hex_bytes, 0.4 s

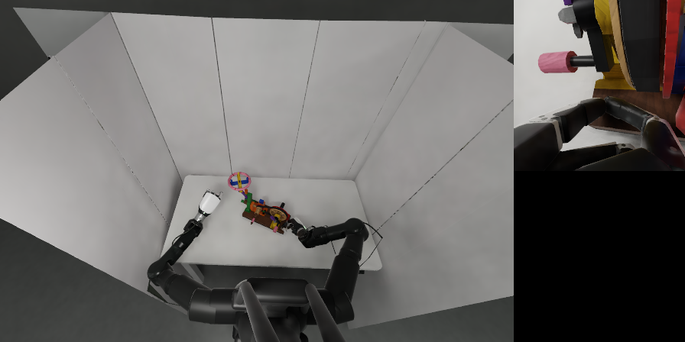R 160 1169 534, -78 62 -3, 24 34 91, 0, tips -3 146 169, -4 162 173, -9 119 109, -35 125 113, -59 129 105. L -201 1018 663, 11 55 82, 65 -67 36, 30, tips 8 123 181, 8 176 179, 12 121 112, 39 124 115, 64 129 106. Camera 1200, 1 77 64, 100 -1 0

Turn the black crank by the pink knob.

8028097FD800800800FFF800800800800800800800800800800800800800800800B427448889249376A0A5F8027F4803800800800800800800800800800800800800
